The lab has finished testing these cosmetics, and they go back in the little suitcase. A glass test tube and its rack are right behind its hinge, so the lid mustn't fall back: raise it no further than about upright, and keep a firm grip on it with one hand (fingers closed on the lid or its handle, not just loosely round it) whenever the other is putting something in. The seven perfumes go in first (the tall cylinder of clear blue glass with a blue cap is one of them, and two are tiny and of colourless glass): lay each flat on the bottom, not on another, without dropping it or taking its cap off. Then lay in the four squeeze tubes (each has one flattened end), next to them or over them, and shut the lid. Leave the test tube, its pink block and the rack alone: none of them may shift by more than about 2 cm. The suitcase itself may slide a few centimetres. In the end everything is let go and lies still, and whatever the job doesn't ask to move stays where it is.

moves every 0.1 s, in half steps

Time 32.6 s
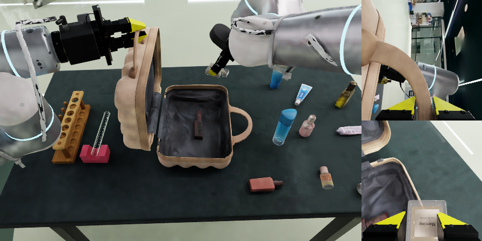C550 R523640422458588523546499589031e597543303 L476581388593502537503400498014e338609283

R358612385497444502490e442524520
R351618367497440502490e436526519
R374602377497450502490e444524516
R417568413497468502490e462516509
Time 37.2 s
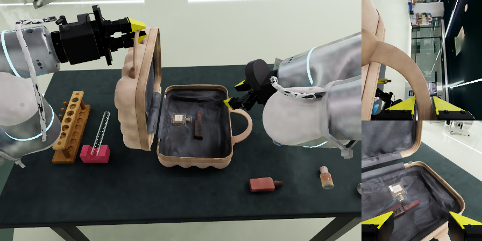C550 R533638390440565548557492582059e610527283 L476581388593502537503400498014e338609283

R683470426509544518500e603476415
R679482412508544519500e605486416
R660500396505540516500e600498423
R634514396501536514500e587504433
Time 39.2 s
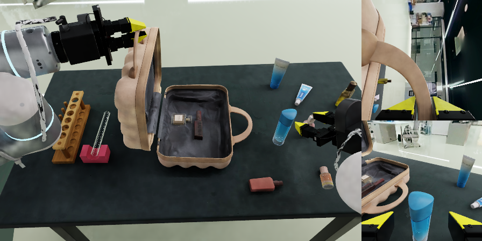C550 R580639366458550576587500549059e637529269 L476581388593502537503400498014e338609283

R490536510e508526537
R490536510e511528534
R485526517
R488530514
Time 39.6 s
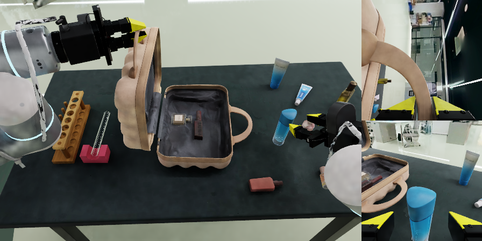C550 R578644369458551576587499549059e638534276 L476581388593502537503400498014e338609283

R492530509
R492530509
R490530510
R490534510
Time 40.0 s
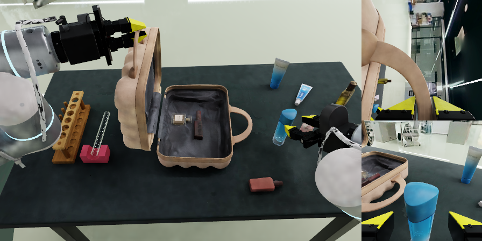C550 R577649371458551575587500549059e637538282 L476581388593502537503400498014e338609283

R490536510e505530532
R490536510e506530531
R488530514
R487532513
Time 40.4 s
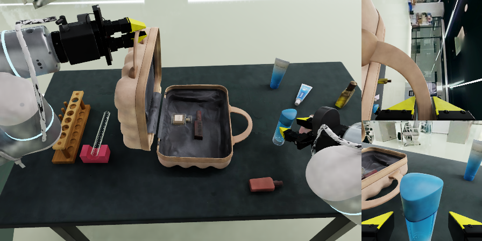C550 R575654374458551575587499549059e637543287 L476581388593502537503400498014e338609283

R491526507
R491528507
R491526512
R492528509
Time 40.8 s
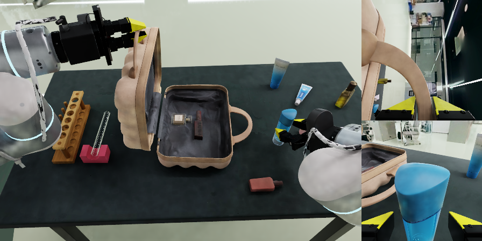C550 R574658376458551575587500549059e636547292 L476581388593502537503400498014e338609283

R493526508
R493524508
R494516505498500501460
R496510501498500501460
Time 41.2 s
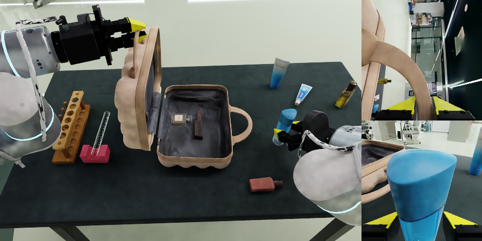C550 R573662377458551575587500549042e635549295 L476581388593502537503400498014e338609283

R497504500500500500460
R499502498500500500464
R498502497499498498464
R499502498497498500464
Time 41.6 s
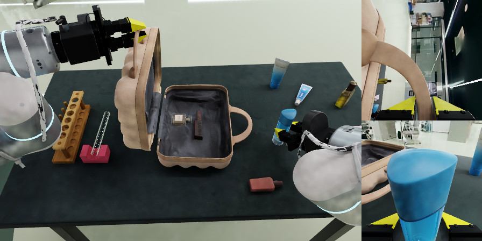C550 R573662377458551575587500549038e635549294 L476581388593502537503400498014e338609283

R499474498e504478476
R502446499e503454455
R496406505507490489490
R494378512512476480490
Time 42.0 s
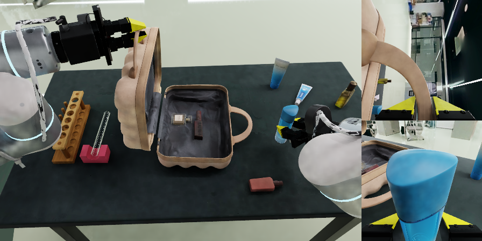C550 R572654376456555571584496555038e633539286 L476581388593502537503400498014e338609283

R489362516514472476490
R493356521517476477490
R480362520516474475490
R470366520515472473490e424418389
